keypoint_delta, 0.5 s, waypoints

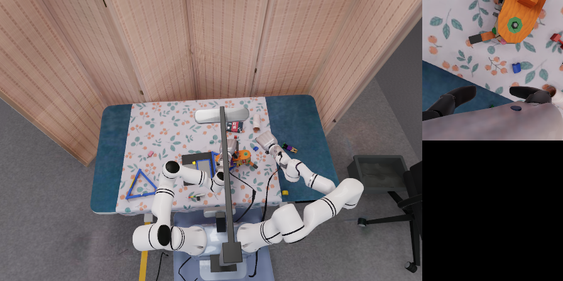R 253 1176 567, 0 100 1, -50 -1 87, 44, tips -9 93 126, -21 128 150, -26 82 95, -39 82 75, -56 86 66. L 119 1196 551, 71 71 -1, 4 -2 100, 12, tips 13 96 110, 38 116 137, 39 81 90, 54 82 79, 65 87 60. Camera 1359, -2 89 46, 100 2 0

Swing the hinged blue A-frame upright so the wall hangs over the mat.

R500500499504501495498501505t500501499i500499500 L428484494523471500525473524i500500500r500500500
